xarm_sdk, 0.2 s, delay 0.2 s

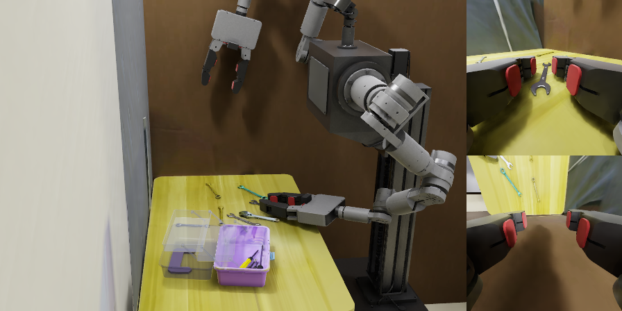R 384 -410 413, 29 -1 -96, 96 -1 29, 106. L 235 -117 26, 76 -64 -12, -64 -76 -5, 49. Camera 566 1773 911, -10 -93 -34, -99 11 0
right.set_servo_cartesian([384.3, -409.9, 413.4, 163.2, 0.2, 89.1])
right.set_gripper_position(850)
left.set_servo_cartesian([235.4, -117.4, 26.1, -154.9, -82.6, -65.1])
left.set_gripper_position(395)

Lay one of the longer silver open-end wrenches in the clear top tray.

right.set_servo_cartesian([384.3, -409.7, 413.5, 163.2, 0.2, 89.1])
left.set_servo_cartesian([236.5, -117.5, 23.8, -158.2, -83.0, -61.3])
left.set_gripper_position(469)
